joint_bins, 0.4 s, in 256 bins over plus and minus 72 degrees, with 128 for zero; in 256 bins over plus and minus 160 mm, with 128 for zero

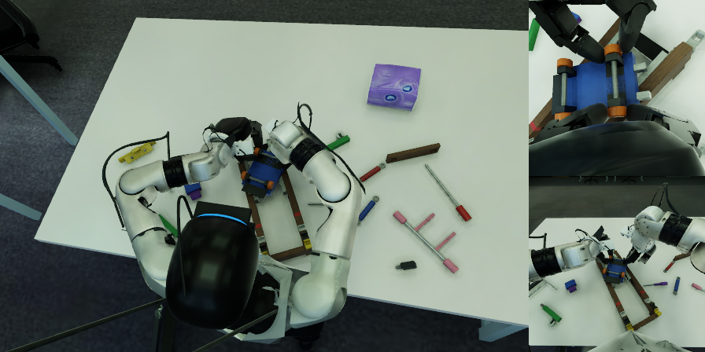R joints -99 -23 83 33 102 80 -38, 336 -6 81, -14 61 -78, 88 -28 -38, 18, tips -28 74 127, -28 100 122, -56 44 53. L joints -76 53 -74 -13 -35 57 12, 354 67 80, -4 -48 -87, 97 -22 7, 19, tips 22 70 121, 27 100 123, 53 40 49. Camera -98 -164 902, 42 21 -88, 20 -97 -14

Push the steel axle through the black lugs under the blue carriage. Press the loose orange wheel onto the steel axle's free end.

128 126 128 125 130 128 126 93 128 126 129 128 129 128 128 128 128 128 129 127 128 128 126 127 0 128 128 128 128 128 128 128 128 128
